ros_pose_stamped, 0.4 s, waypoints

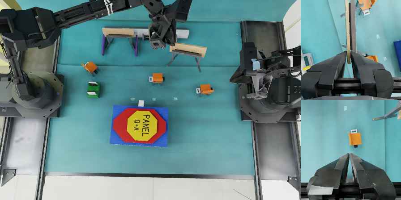R 16 -271 221, 1 48 -88, 100 -2 0, 0. L 156 -76 211, -25 -52 -81, -96 26 13, 5. Camera -205 1 869, 22 0 -97, 2 -100 0
right_pose: {position: {x: 0.0157, y: -0.2707, z: 0.2213}, orientation: {x: -0.691, y: -0.680, z: -0.177, w: 0.171}}
right_gripper: {position: 0.0000}
left_pose: {position: {x: 0.1556, y: -0.0758, z: 0.2105}, orientation: {x: 0.592, y: -0.746, z: 0.132, w: 0.274}}
left_gripper: {position: 0.0048}

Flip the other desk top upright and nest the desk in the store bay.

right_pose: {position: {x: 0.0157, y: -0.2707, z: 0.2212}, orientation: {x: -0.691, y: -0.679, z: -0.177, w: 0.171}}
left_pose: {position: {x: 0.1677, y: 0.0540, z: 0.1926}, orientation: {x: 0.619, y: -0.718, z: 0.100, w: 0.303}}
left_gripper: {position: 0.0000}
